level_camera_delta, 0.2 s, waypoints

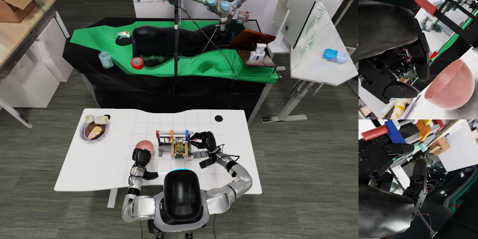R 54 876 476, -90 32 29, -20 -91 37, 16, tips -8 76 126, 1 101 124, -44 50 62. L -238 1044 467, -50 71 49, -61 11 -78, 19, tips -14 -74 125, -13 -103 124, -52 -47 58. Camera 1138, -1 82 57, 100 1 0

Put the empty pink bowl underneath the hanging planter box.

R500500501499501501507t500501500i500498499 L496515502501497501497t500501500i500500500
